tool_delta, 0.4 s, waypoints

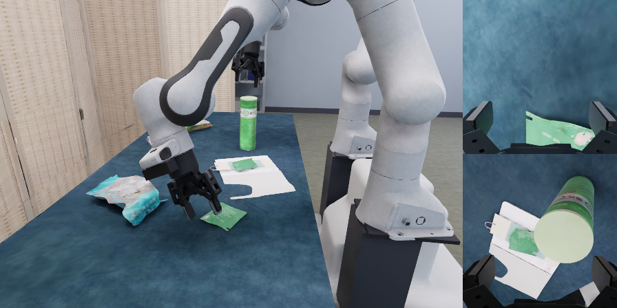R 62 201 1223, -8 94 -34, 79 27 54, 85. L -66 416 646, 39 89 -23, -74 46 49, 85. Camera 469, 0 38 93, 100 0 0

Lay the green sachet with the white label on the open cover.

R451462532471514448501 L500500500500500500501
